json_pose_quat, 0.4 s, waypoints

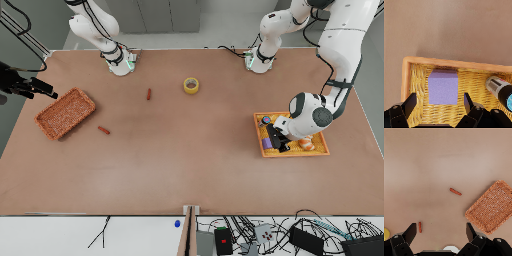R 532 -519 467, -8 3 -100, -3 -100 -2, 89. L 614 482 101, 0 0 -100, -99 -15 0, 82. Camera 822 25 938, -33 -1 -94, 0 100 -1
{"right": {"position": [0.532, -0.519, 0.467], "rotation": [0.013, -0.999, 0.016, 0.038], "gripper": 0.089}, "left": {"position": [0.614, 0.482, 0.101], "rotation": [0.001, -0.758, 0.652, 0.001], "gripper": 0.082}}

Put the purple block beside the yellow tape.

{"left": {"position": [0.612, 0.484, 0.052], "rotation": [-0.003, -0.754, 0.657, 0.002]}}
